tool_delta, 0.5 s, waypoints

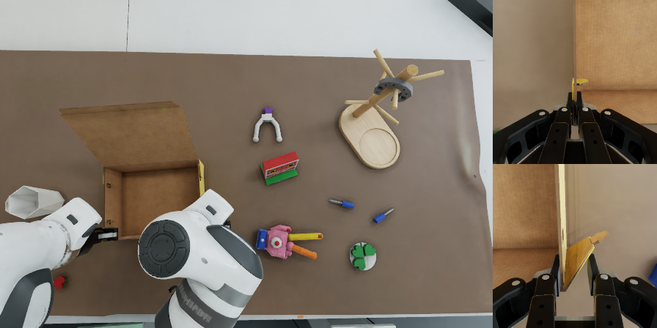R -87 670 -61, 2 100 -1, 100 -2 8, 28. L -341 668 -75, 0 100 -1, 100 0 7, 6. Camera 751, 2 99 15, 100 -2 0

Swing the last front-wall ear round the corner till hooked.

R502497468502502500499 L499502500500500501494
